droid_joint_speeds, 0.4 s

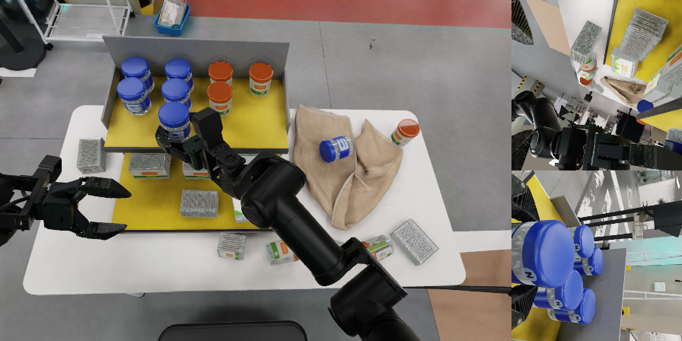R joints -36 -6 42 -95 -36 38 -13, 598 156 230, 74 61 -29, 61 -79 -9, 68. L joints -29 62 -38 -72 -169 81 50, 356 203 237, 0 -95 -31, 41 -29 87, 95. Camera 149 -2 866, 44 -6 -89, -2 -100 6

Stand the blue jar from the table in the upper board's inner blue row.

[-0.08, 0.04, 0.17, 0.15, 0.01, -0.18, -0.25, 0.71, 0.13, -0.09, 0.20, -0.02, 0.13, -0.03, 0.27, 0.00]
